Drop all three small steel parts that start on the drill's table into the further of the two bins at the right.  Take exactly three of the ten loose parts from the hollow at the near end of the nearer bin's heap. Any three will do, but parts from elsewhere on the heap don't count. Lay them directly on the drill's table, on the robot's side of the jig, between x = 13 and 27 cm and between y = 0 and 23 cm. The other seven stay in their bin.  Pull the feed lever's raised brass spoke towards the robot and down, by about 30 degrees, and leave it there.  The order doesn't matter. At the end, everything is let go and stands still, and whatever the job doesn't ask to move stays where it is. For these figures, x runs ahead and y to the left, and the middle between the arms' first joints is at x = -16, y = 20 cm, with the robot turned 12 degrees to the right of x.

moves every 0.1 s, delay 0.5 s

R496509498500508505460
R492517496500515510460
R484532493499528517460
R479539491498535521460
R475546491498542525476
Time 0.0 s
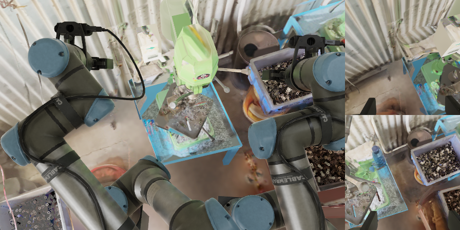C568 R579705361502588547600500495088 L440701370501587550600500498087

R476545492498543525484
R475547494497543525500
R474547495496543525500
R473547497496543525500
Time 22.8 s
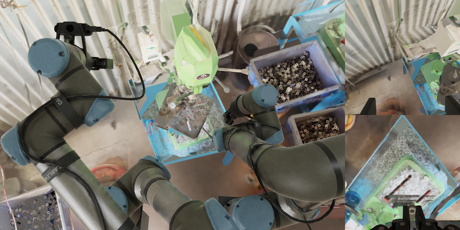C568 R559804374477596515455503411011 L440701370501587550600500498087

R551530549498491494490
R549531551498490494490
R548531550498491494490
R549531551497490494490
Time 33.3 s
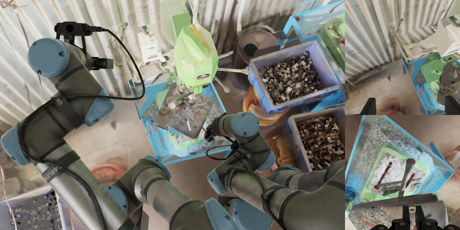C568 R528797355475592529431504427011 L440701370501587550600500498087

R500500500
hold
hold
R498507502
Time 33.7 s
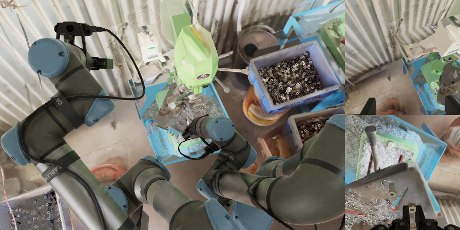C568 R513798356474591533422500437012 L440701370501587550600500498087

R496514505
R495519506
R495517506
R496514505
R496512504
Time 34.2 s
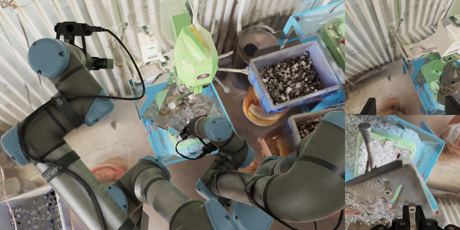C568 R513798356473591532423500437012 L440701370501587550600500498087

R497509503
R498507502
R499503501500500500514
R499501501500500500509
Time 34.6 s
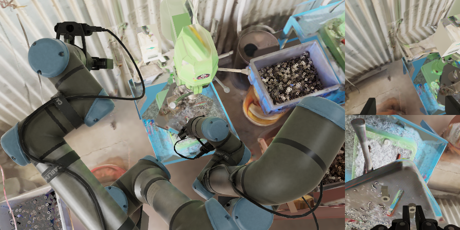C568 R511804358473591532423500437012 L440701370501587550600500498087

R499500501500500500509
hold
hold
hold
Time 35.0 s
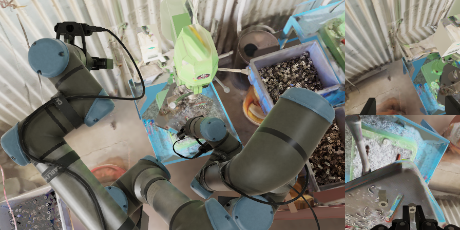C568 R511807359473591532423500437012 L440701370501587550600500498087

hold
R503489496
R506478493
R490472504502503501500
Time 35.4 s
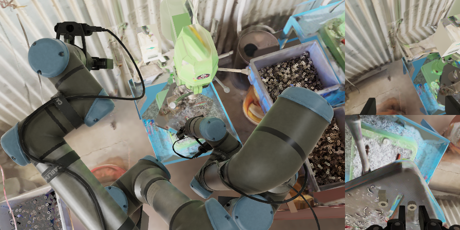C568 R510807359473591532423500437021 L440701370501587550600500498087

R473475517503506502500
R460485527504507503500
R461492528504506503500
R468499523503505502500
R475498518502504502500
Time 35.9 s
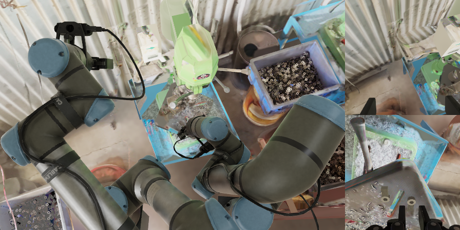C568 R511801358474591533422500437021 L440701370501587550600500498087

R488499509
R495499504
R500500500500500500500
R500500500
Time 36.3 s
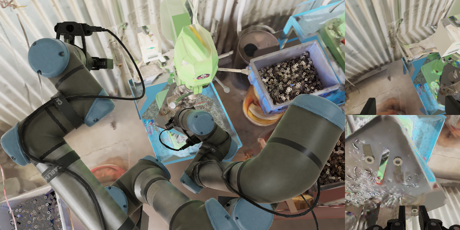C568 R497797368473588539417500444021 L440701370501587550600500498087

R503500497
R505501495
R504500496
R502499498
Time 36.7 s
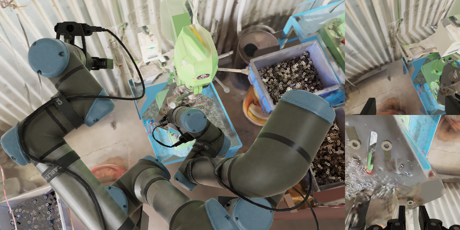C568 R494797370473588539416499445020 L440701370501587550600500498087

hold
hold
R501500494505491496480
R502501488509481491480
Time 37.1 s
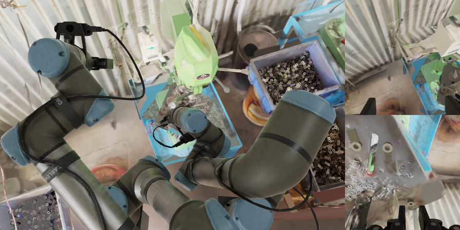C568 R496798368474588539416500445020 L440701370501587550600500498087

R500502489513472487480
R497503494513469485500
R495504499514468484500
R495504499514468483500
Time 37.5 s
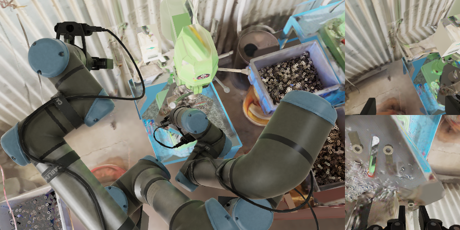C568 R496798368474588540417501444020 L440701370501587550600500498087

R494504501514469483500
R494505500513469483500
R494505501514470483500
R494505502514470483500
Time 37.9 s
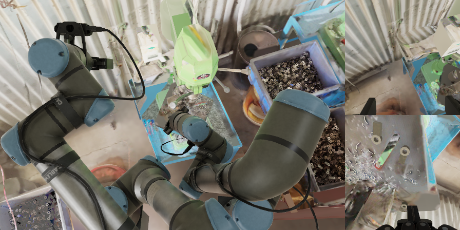C568 R496798365473586544446525420000 L440701370501587550600500498087

R493505504513473484500
R493505505512476485500
R492505508511483488500
R492506511510487491500
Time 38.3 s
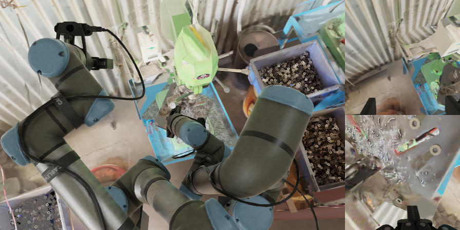C568 R494800366473583549488547413000 L440701370501587550600500498087

R493506511507492495500
R495505509506495497500
R498502505503498498500
R499501502
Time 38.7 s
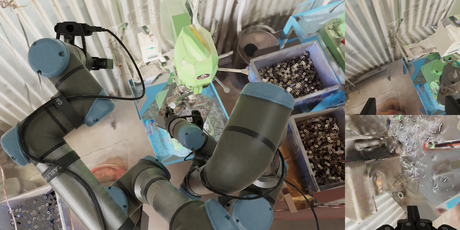C568 R491802367473580553524559423000 L440701370501587550600500498087

hold
hold
hold
R498501504501500501500
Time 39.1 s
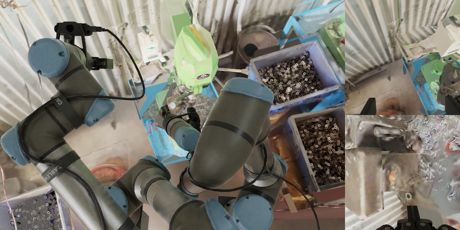C568 R489804371473577558533564430000 L440701370501587550600500498087

R497502507503500502500
R496503510504500502500
R496503510504499502500
R496503509503499502500
R497503508502499502500
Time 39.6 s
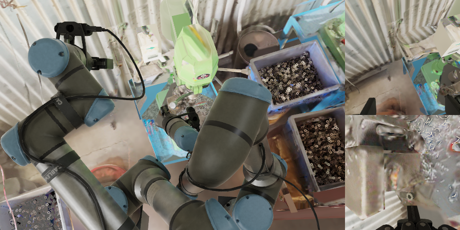C568 R489804371473577558533563430000 L440701370501587550600500498087

R498504505
R499504503
R500504501
R500503500
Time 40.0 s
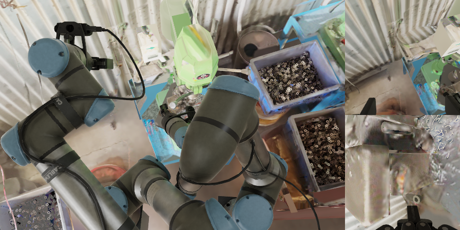C568 R487805375470574561532568434000 L440701370501587550600500498087

R500502500
R500502500
R501501496499500499500
R502501492498499498500
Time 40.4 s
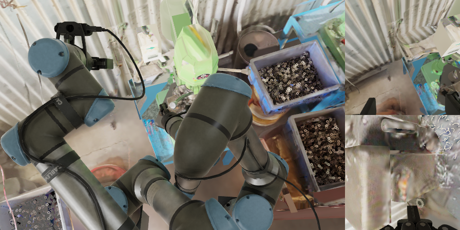C568 R487806376470573561531568434000 L440701370501587550600500498087

R503501489496499498500
R503501489496498498500
R503500489495499498500
R504500489496498497500
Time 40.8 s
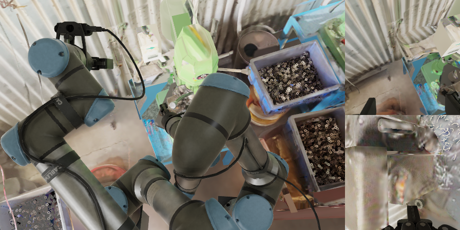C568 R487806376470573561531568434000 L440701370501587550600500498087

R503500489496499498500
R502500488496498498500
R502500488495499498500
R503500488495498498500
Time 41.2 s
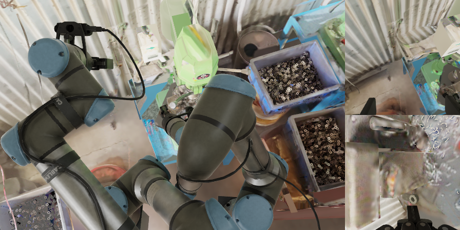C568 R488807372471577557535564431000 L440701370501587550600500498087

R503500489496498498500
R503500490496498498500
R503494493495506502500
R502489494494514507500
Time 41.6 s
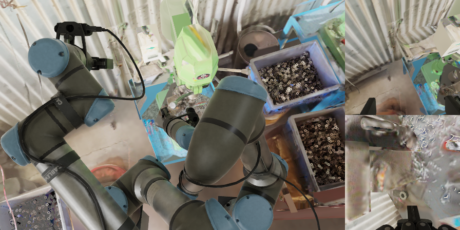C568 R489807368472581552538559429000 L440701370501587550600500498087

R503487496492524513500
R503490497490528515500
R504493498488533517520
R504493498488534517520
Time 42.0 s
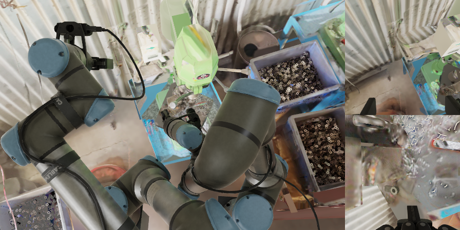C568 R490807365473584547539554426000 L440701370501587550600500498087

R504494498488535517519
R504494498488535517507
R504494498488535517500
R504494498489535517500
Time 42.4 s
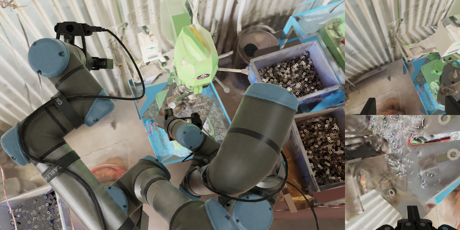C568 R491803364474585546502548412001 L440701370501587550600500498087

R504494498489536516500
R504495498489536516500
R503495499490532514500
R503496499492527512500
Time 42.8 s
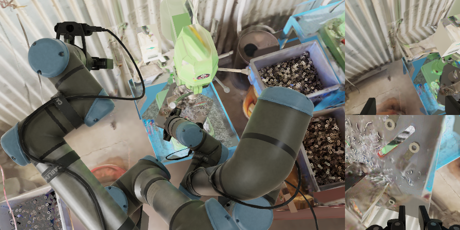C568 R493801363476586544454530416020 L440701370501587550600500498087

R502497500495516507500
R501498499498507503500
hold
hold
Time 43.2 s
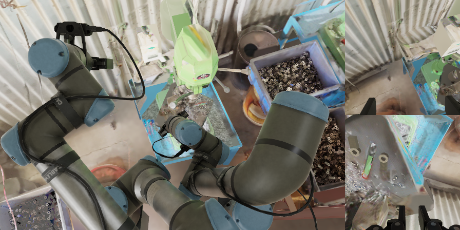C568 R495799362478588543418507443020 L440701370501587550600500498087

hold
hold
R514499499500497499500
R529499499500494497500
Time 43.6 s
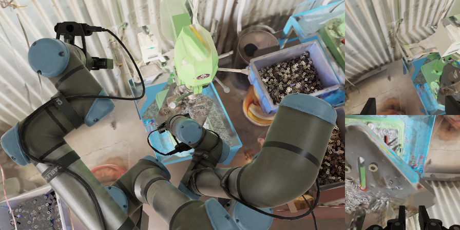C568 R495798362479588542411500455020 L440701370501587550600500498087

R553497499500490495506
R566496499500488493505
R577498497500484491505
R577500497500482490500
R578505496500479489500
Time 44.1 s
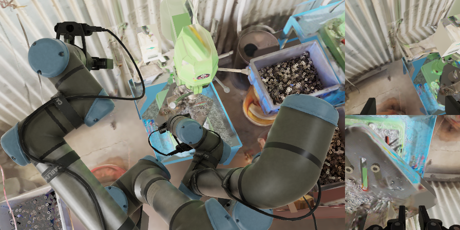C568 R500798362479589541412501452020 L440701370501587550600500498087

R578507496499477488500
R577512494499472487500
R576513493498469486500
R575518493498465486500 L505513501500505498500
